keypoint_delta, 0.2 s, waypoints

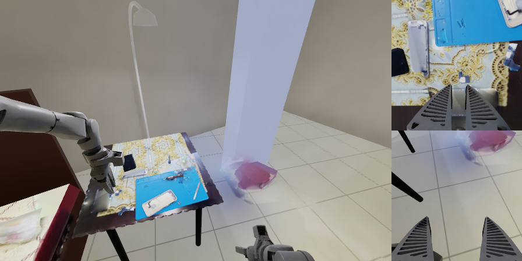R 259 861 373, 0 88 47, 100 1 -1, 119. L -400 614 521, 1 100 6, 23 6 -97, 31. Base. Camera 643, 0 49 87, 100 0 0

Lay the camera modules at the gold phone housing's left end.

L499501487505499496495503484
